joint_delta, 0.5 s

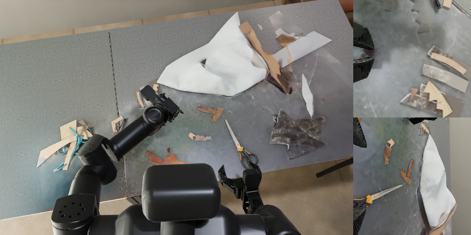R joints 58 -9 -4 -144 -8 25 2, 278 -231 151, 82 10 -56, 12 -99 0, 95. L joints -47 10 -65 -61 121 -3 79, 500 68 26, 13 15 -98, 71 -70 -1, 14. Camera 1 2 1297, 38 -1 -93, -1 -100 0

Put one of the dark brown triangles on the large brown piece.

L487521472457530473512486
